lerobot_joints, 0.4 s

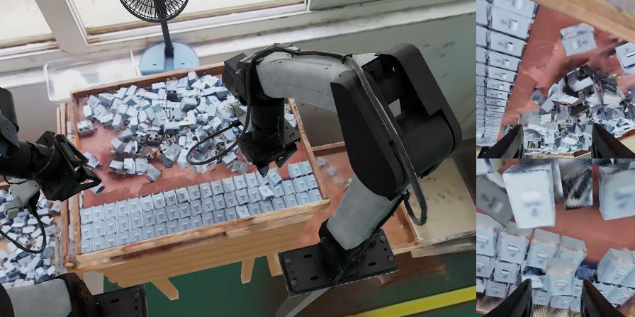R joints 21 93 55 -63 -1 3, 202 -150 55, -19 -5 -98, 31 -95 -1, 36. L joints 8 76 48 -54 26 -108, 240 187 105, 19 -42 -89, 92 40 0, 48. Camera -116 -6 737, 45 -11 -88, -22 -97 1
{"right_j1.pos": 20.8, "right_j2.pos": 93.3, "right_j3.pos": 55.3, "right_j4.pos": -63.2, "right_j5.pos": -1.1, "right_j6.pos": 2.7, "right_grip.pos": 37, "left_j1.pos": 7.6, "left_j2.pos": 76.1, "left_j3.pos": 48.0, "left_j4.pos": -53.8, "left_j5.pos": 26.2, "left_j6.pos": -107.9, "left_grip.pos": 49}

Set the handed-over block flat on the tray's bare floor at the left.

{"right_j1.pos": 20.4, "right_j2.pos": 94.4, "right_j3.pos": 53.2, "right_j4.pos": -59.5, "right_j5.pos": -0.7, "right_j6.pos": 1.7, "right_grip.pos": 37, "left_j1.pos": 7.6, "left_j2.pos": 76.1, "left_j3.pos": 48.0, "left_j4.pos": -53.8, "left_j5.pos": 26.2, "left_j6.pos": -107.9, "left_grip.pos": 49}
